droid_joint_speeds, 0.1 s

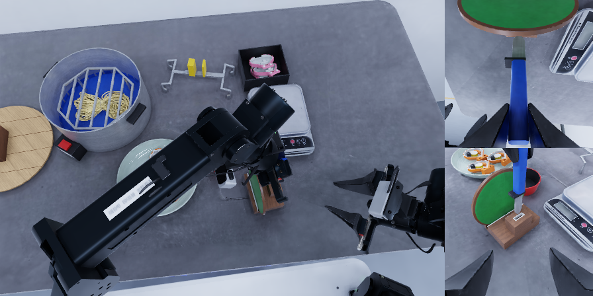R joints -30 58 39 -65 -57 -83, 202 -251 142, 46 71 -54, 84 -54 0, 50. L joints -57 123 127 -65 13 -156, 268 -149 178, 5 -51 -86, 99 13 -3, 15. Camera 60 -22 763, 40 -2 -92, -10 -100 -2

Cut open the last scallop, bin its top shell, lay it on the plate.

[0.00, 0.00, 0.00, -0.01, 0.00, 0.00, 0.41, -0.01, 0.01, 0.03, -0.01, -0.01, -0.01, 1.00]
